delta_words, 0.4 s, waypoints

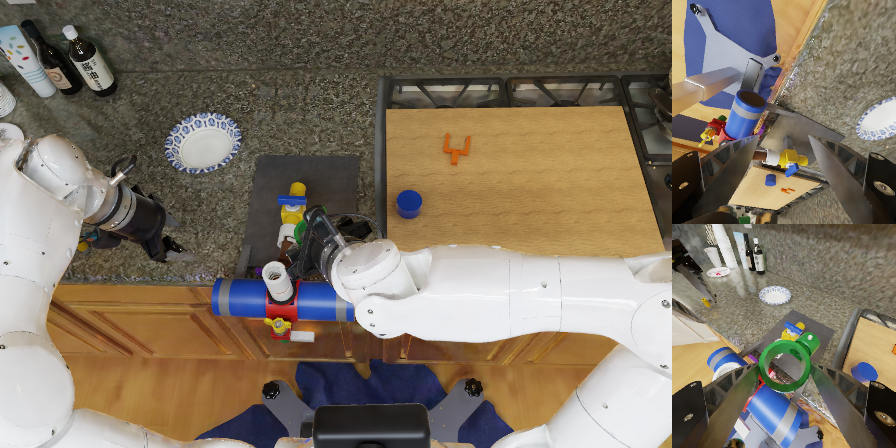R -91 776 408, -37 70 61, 84 -3 54, 55. L -335 828 438, 29 95 16, -44 -2 90, 65. Camera 1031, -6 87 49, 100 7 0

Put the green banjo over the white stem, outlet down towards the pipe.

R left 54 down 5 near 39 tipnear 1 ccw 6 tipleft 1 close 40 L right 0 close 1
